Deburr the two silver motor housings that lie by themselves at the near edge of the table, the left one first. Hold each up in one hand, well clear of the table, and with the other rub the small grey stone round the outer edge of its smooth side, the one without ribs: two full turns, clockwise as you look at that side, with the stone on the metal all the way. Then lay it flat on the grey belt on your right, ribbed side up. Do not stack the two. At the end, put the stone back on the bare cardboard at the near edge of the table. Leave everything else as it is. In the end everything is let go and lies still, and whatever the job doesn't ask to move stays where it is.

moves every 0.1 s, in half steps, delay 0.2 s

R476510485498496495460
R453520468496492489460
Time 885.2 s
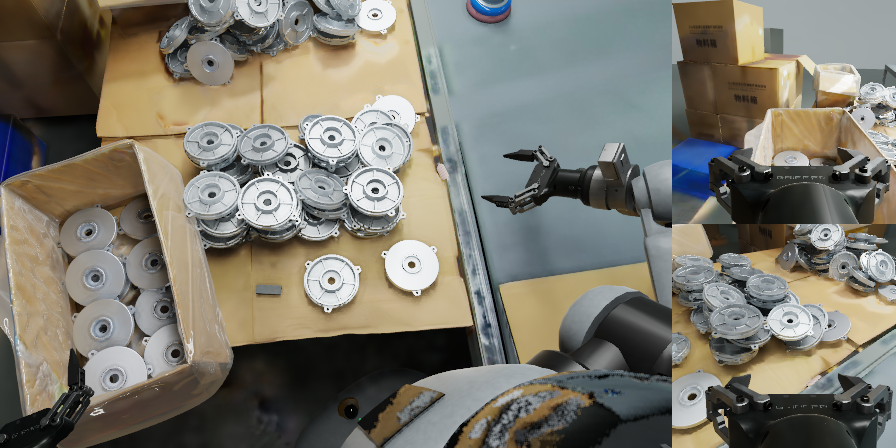C567 R571708366430558542551499586103e631678247 L393671273464528589593498538102e477677140

R437520459495490487470
R437520459495490487490
R436518458495488487500e523480512
R437520459495488487500e524480520
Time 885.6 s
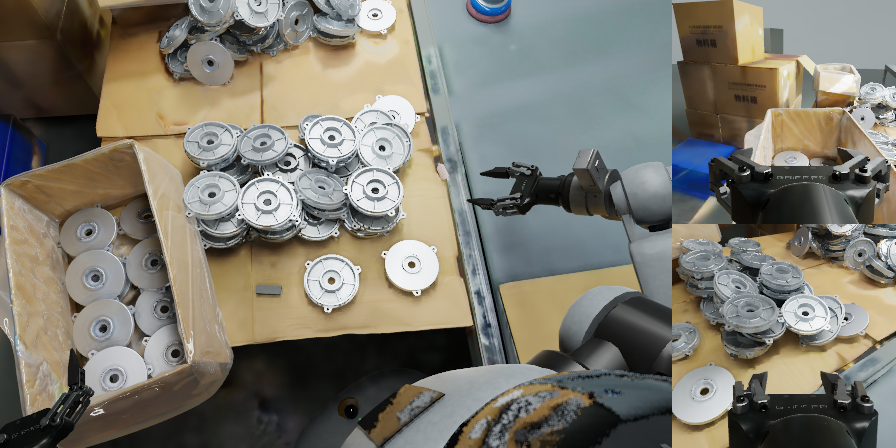C567 R563712361433564537547498588064e632677247 L393671273464528589593498538102e477677140

R438520457495488487500
R438520457495488487500
R437518459495488487500
R435518460495490487500
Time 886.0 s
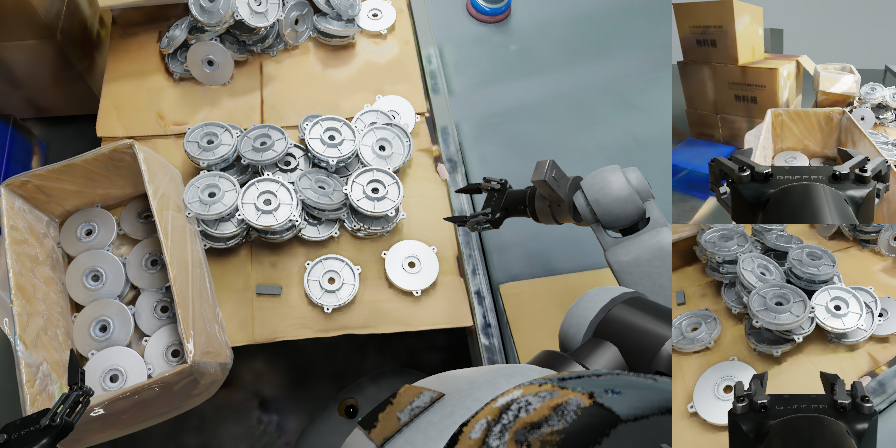C567 R550717352438573529540497592063e639670254 L393671273464528589593498538102e477677140

R437522454494490484500e622298673
R445538442490486478500e583310697
R440542434490482478500e526358696
R443534442493482481500
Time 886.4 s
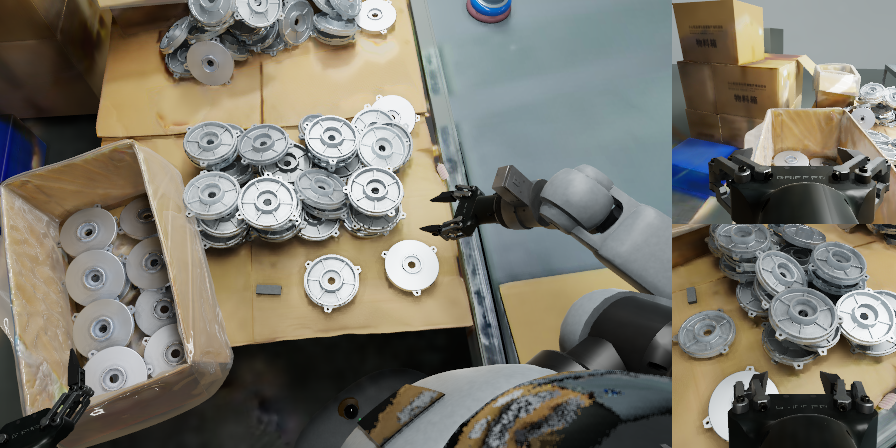C567 R537720346443578524536497593063e650651276 L393671273464528589593498538102e477677140

R443526450494486484500
R443522457494488484500e444454648
R444520459496488485500e436472627
R443522461497488483500e424484620
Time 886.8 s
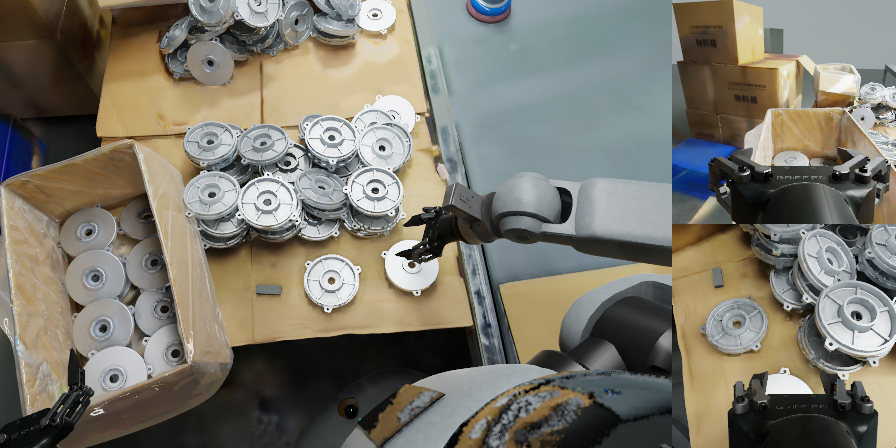C567 R527726337450585516528499596063e649635304 L393671273464528589593498538102e477677140

R437526461496488480500e388472651
R431532458496486474500e352458675
R433538459498484471500e331456681
R451536472501482468500e340442667
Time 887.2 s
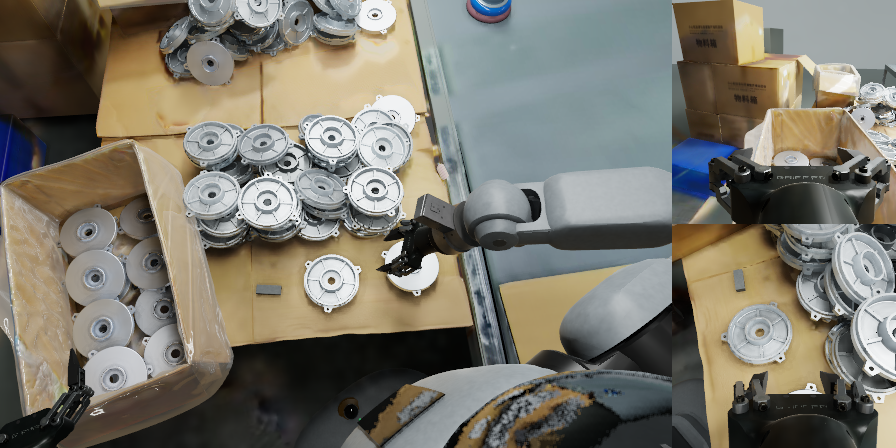C567 R516728329450586509524504597063e638635322 L393671273464528589593498538102e477677140

R464536482505480465500e335432658
R477534496509482465500e341426639
R488530508512484468500e360428612
R493520515511488476500e390440578
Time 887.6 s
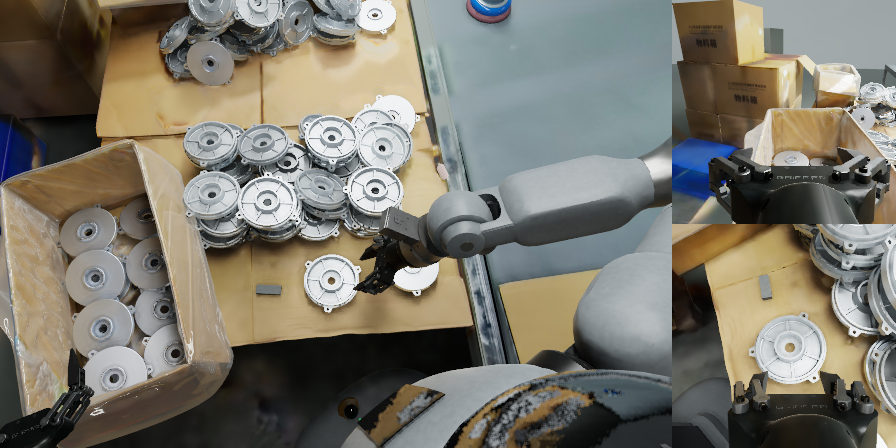C567 R506731320455589501520508598063e626636335 L393671273464528589593498538102e477677140

R486506511507494490500
R487506499502498496500
R487506494499498497500
R491504496e463472519
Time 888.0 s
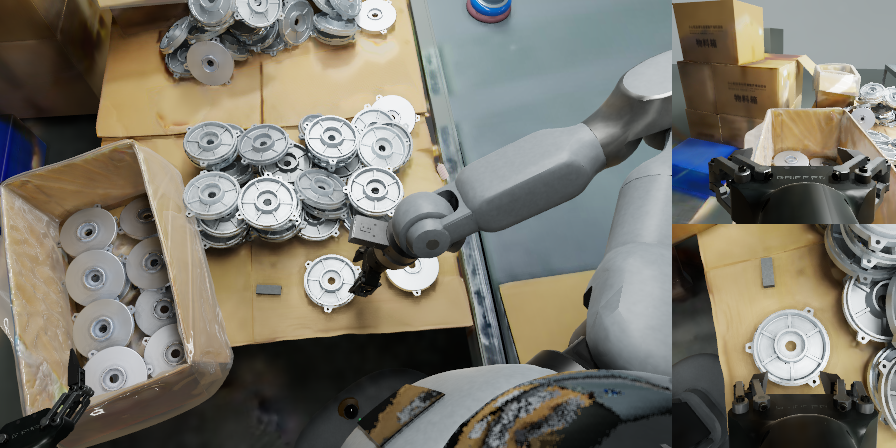C567 R504735321467594503514502599063e607628349 L393671273464528589593498538102e477677140

R490502498501498498500e458464521
R494502499
R492504499499498497500
R495504498e466472511
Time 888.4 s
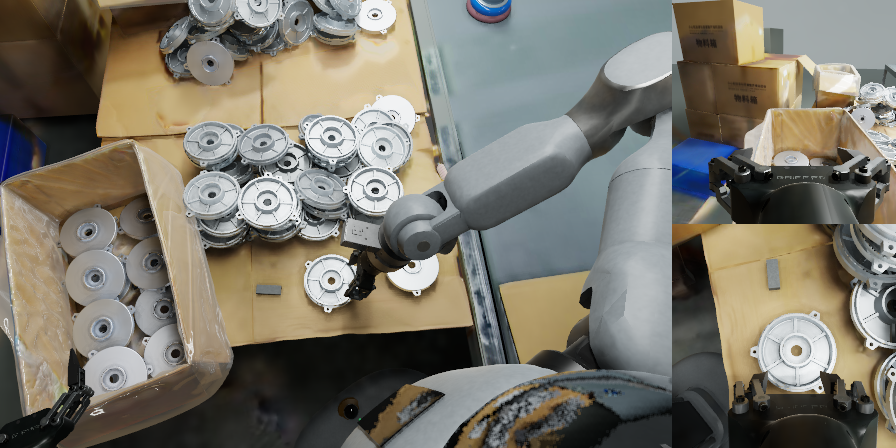C567 R502735319468595502513502599063e600624352 L393671273464528589593498538102e477677140

R497500503e474472510
R500500504
hold
hold
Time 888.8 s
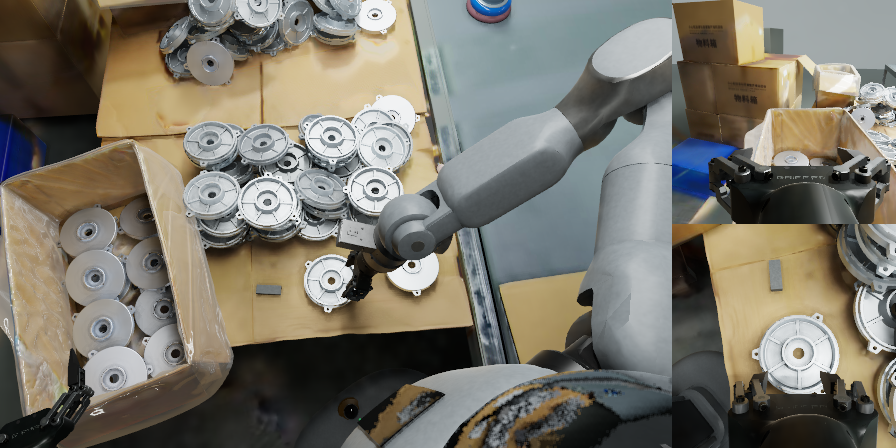C567 R501736319469595501512503599063e596621353 L393671273464528589593498538102e477677140

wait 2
R489506506503500499500
R475512511503498497500
R474518510e441484515
R479520508503498499500e442476511
R489520510
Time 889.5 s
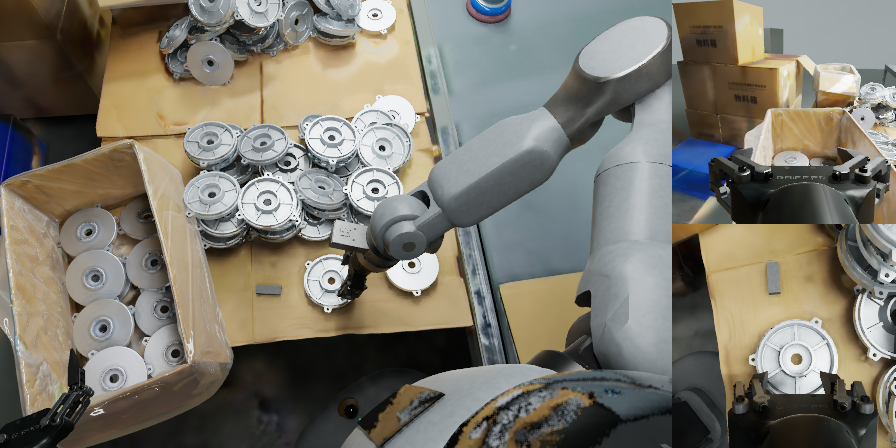C567 R498738320470595502512502599063e591621354 L393671273464528589593498538102e477677140

R490516507
R491512505503500499500e463482505
R496508500e461472504
R499506502
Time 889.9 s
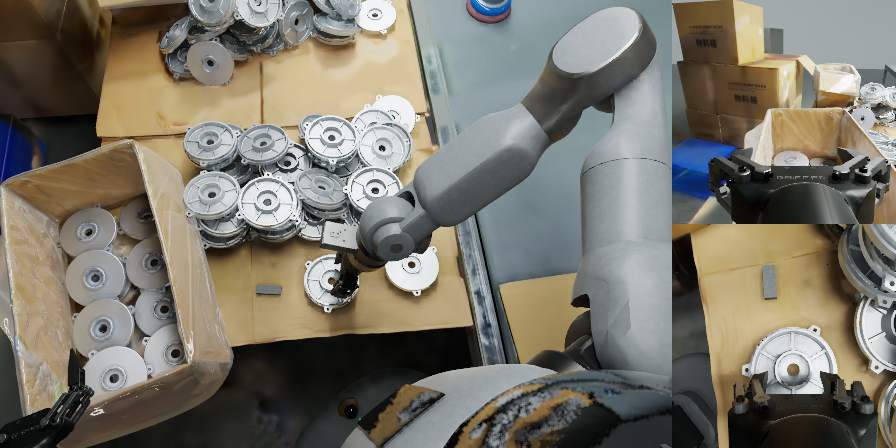C567 R495741322470595503511500599063e583618356 L393671273464528589593498538102e477677140

R502510501
R500512500
R501512498e476486500
R501510498e473480501
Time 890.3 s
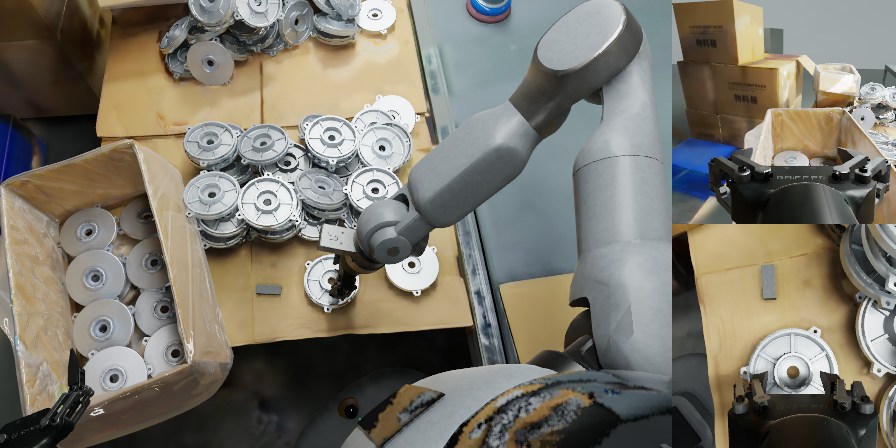C567 R495742322470595504511499599063e578616357 L393671273464528589593498538102e477677140

R501504503500498500460
R502502501500500500460
R499500502500500500460
R500500500500500500460
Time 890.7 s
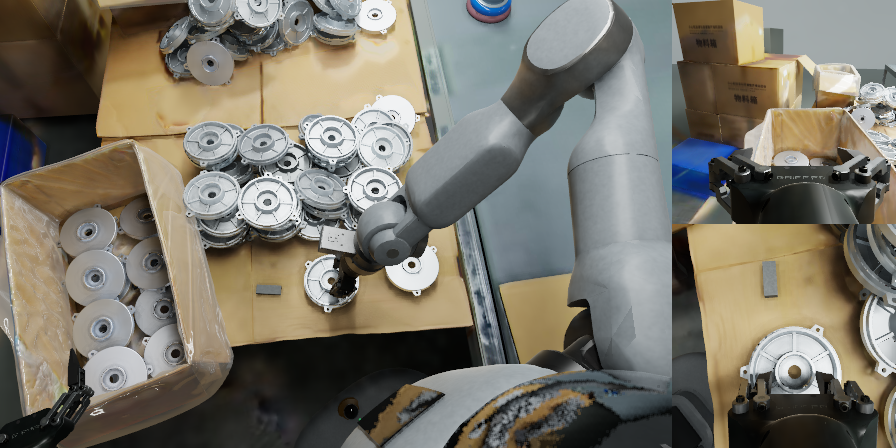C567 R495744322470595504511499599051e575614357 L393671273464528589593498538102e477677140

R501500498500500500460
R501500498500500500460
hold
hold
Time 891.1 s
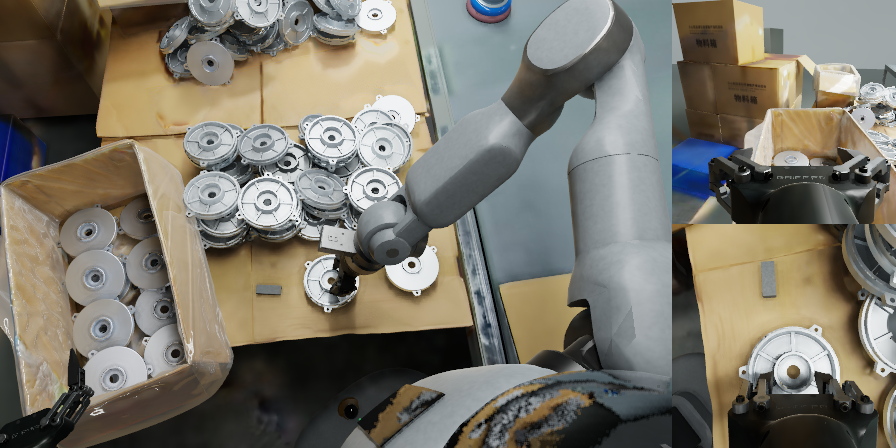C567 R495744322470595504511499599049e575614357 L393671273464528589593498538102e476677140

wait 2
R500496500 L506500505498502499500
R500492500 L514498513496506500500
R500488500 L532494527493514501460e447458472
R497484501e495478498 L545492538491518500460e427442467
R497480501500500504490e499474497 L555496544487522501460
R499478502 L559496549487524501464
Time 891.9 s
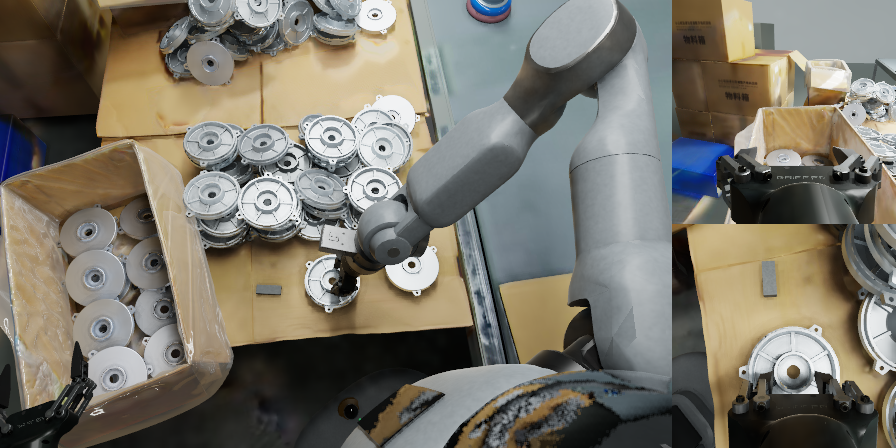C567 R495743322471596504511499599049e576613357 L397670277470531590595499532082e469673138

R504482502500500504490 L551492543491520500476e417450494
R501482503501500507490 L549492542489520500487e410436495
R504480502501500507490 L553496543487522501500
R504480502501500507490 L551494543488520501500
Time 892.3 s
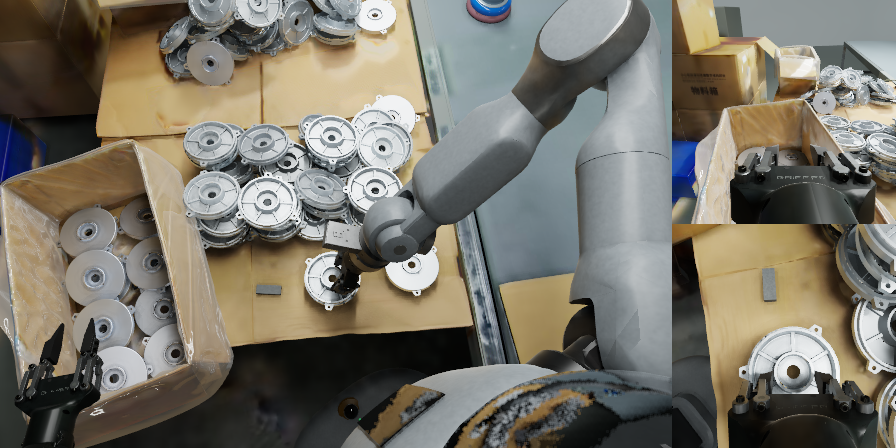C567 R495739322468595504511499599049e578609356 L408669286484539591598501517038e452664136

R503478503500500509490 L553496543487520501500e402426524
R505476504500500511490 L554494546487522501500e392402530
R505476504501500512490 L549496542488522501500
R507476503501500513490 L545498542487522501500
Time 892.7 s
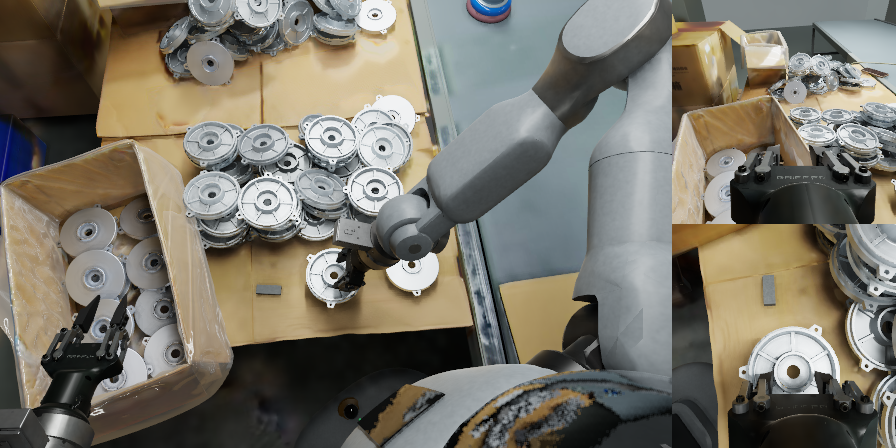C567 R496736323462592505511499599049e584608355 L420668295498547588600502502037e432651141

R507476503500500515490 L548496545487522501500e411382561
R508478506501500513490 L542496543488520501500e423376564
R511476505502500516490 L546502540485522504500
R511472505501500518490 L547504543484524506500
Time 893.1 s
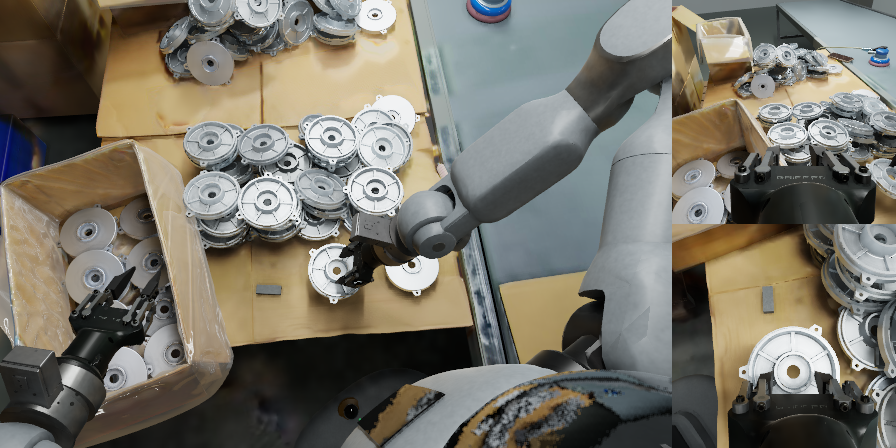C567 R498731324453588505510499599049e596607352 L432666305514555582598501483037e412626154

R510480502499502513490 L530504531489518504500
R508476506502502514490 L522514523489520506500
R509470509502500521490 L529520524487526509500
R515468507501500522490 L523528521487528514500e491404588
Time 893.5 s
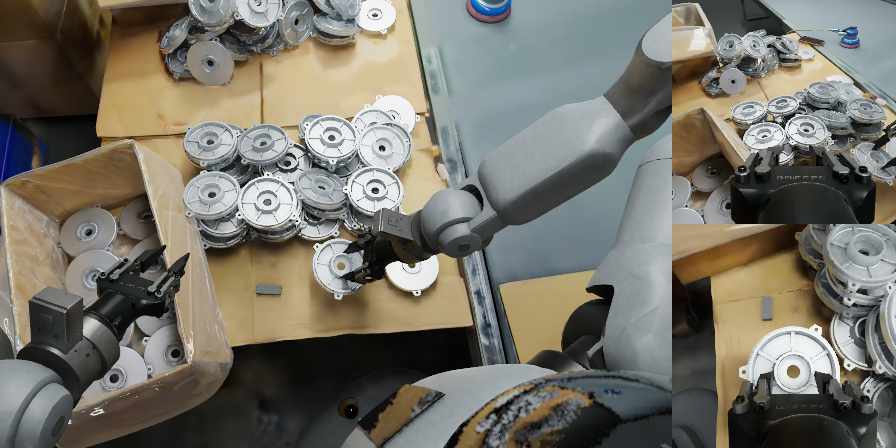C567 R500726325443582507510499599049e608607347 L441668312525563573594502467037e404604170

R515468511502502521490 L514536513486528516500e498414582
R512468508501502522490 L508544506486528518500
R511466509501502522490e590534431 L508542506488528517500
R516468509501502522490e591542420 L511542505488530517500
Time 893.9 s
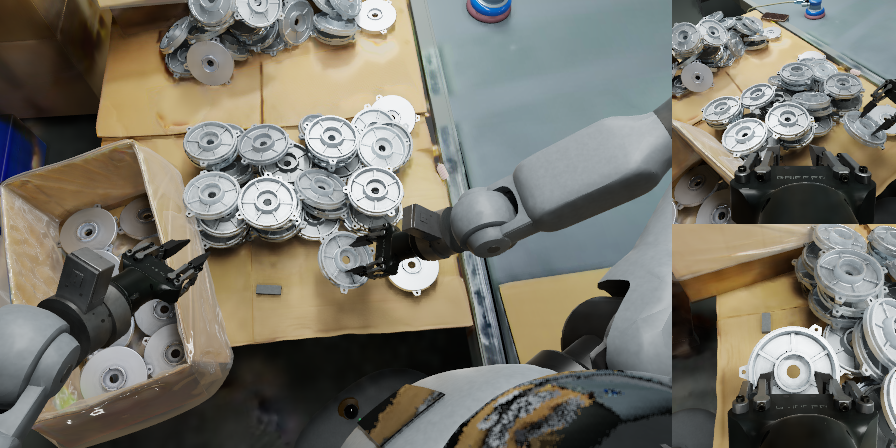C567 R503721326432573507510499600049e622610339 L446673315531572562586507449037e402589184

R512466512501502522490 L510540507488530517500e511454582
R514466513501502522490 L512540508488528517500e514458585
R512466516503502523490 L509542504487528518500
R512466518503504523490 L511542505488530517500
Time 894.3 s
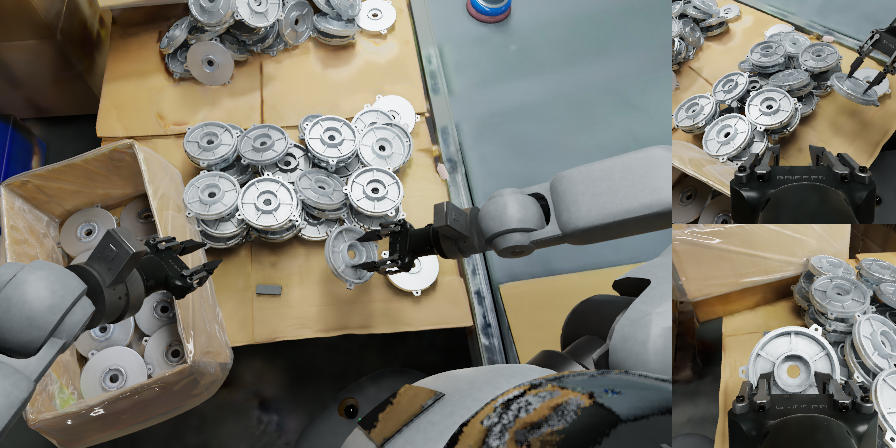C567 R505714327422562507509500600049e639618323 L449682315535581548571511430037e403580201

R514466517503504523490 L514540508488530517500
R514466517503502523490 L512540508488530517500
R515470515501502522490e519508454 L514538508488530517500
R517470516502502521490e513502466 L511540509488528517500
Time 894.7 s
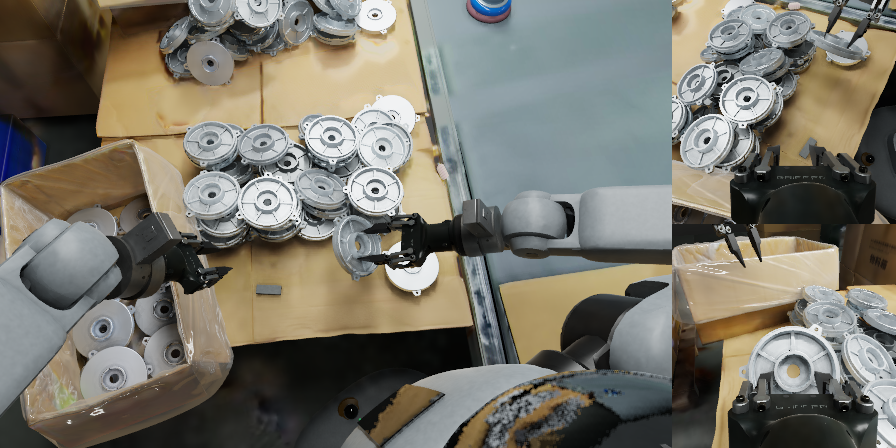C567 R508707329413548508509500600049e650627305 L452691316533589532552512415037e407575218

R518472513502500521490 L514540508488530517500
R516470514504500521490 L514540508488530517500
R516472514504502521490 L514538508488530517500
R517472512502502521490 L514542508488528517500
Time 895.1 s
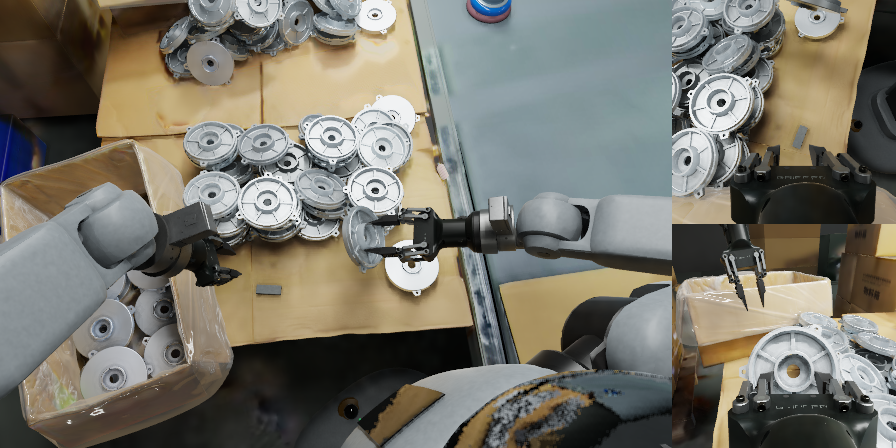C567 R511700331405531509509500600049e653629296 L456701316526595515528508404037e415573237

R517472512502500521490 L511544509491526516500
R516472514502500521490 L508556506492522512500e516538558
R514474513503502519490 L505568504493518510500e504552550
R509486509501502512490 L504544502496508505500
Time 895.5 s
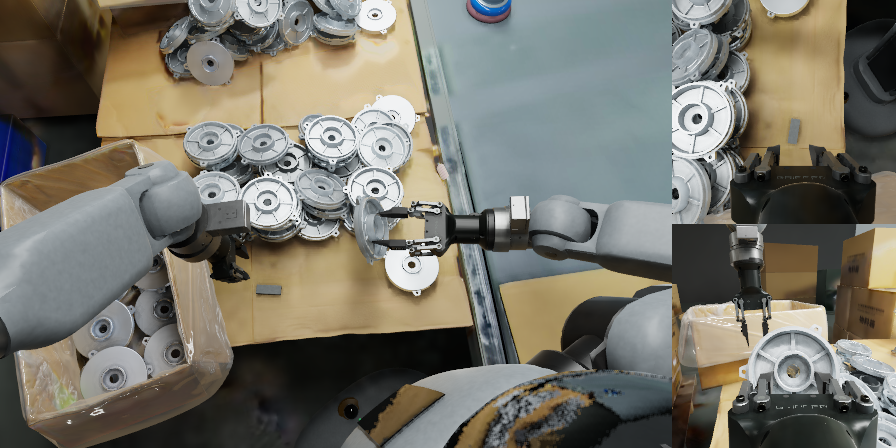C567 R514694332402518509509500600049e654631292 L458709317518598505510503401037e421575250

R506488505500500509490 L501540503497504501500
R506484505501500512490 L493550506
R507484508502500510490 L496558498e485552515
R504492506e502528472 L496534500499502502500e481540503
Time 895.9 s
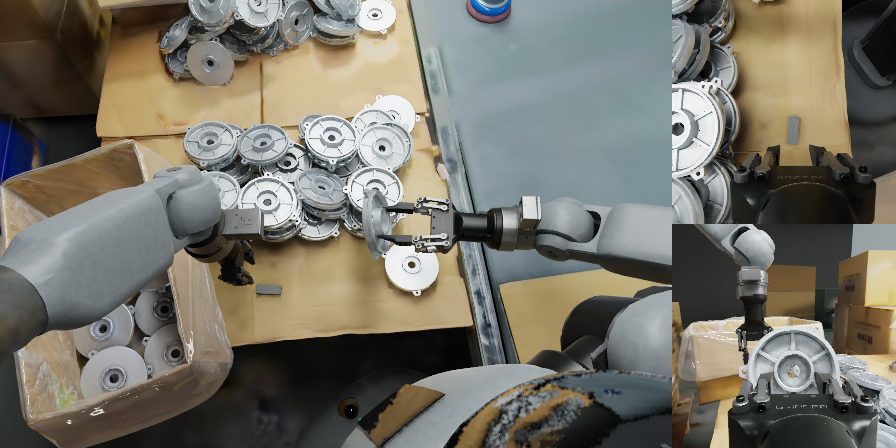C567 R516691333401509510510500600049e654632291 L459719318515599501503500400037e421582256

R502490505500500504490e502534466 L499524502
R503488508501502507490 L498524505
R502492505 L495528502
R503494503500500504490 L496524500e486528498
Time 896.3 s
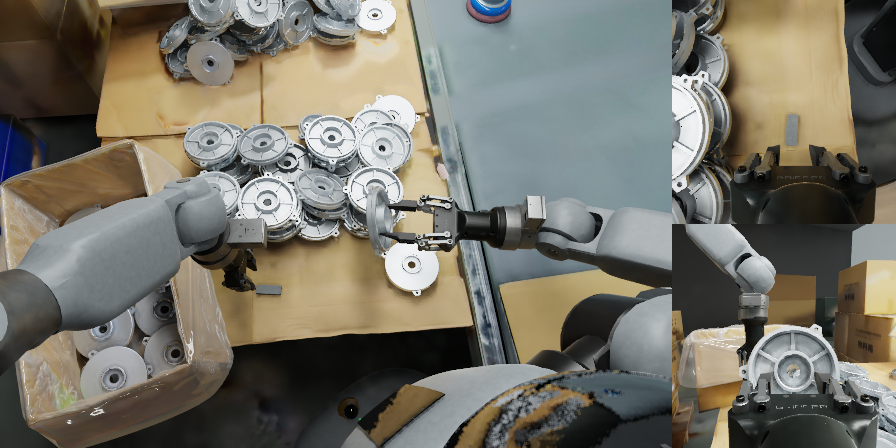C567 R517689334401504510510500600049e654637286 L458728317515599500502500400037e418591258

R501494503e499528473 L497518501e485528495
R501496503e498532466 L500514500
R502492505503502503490 L498510504
R500490504 L497510503
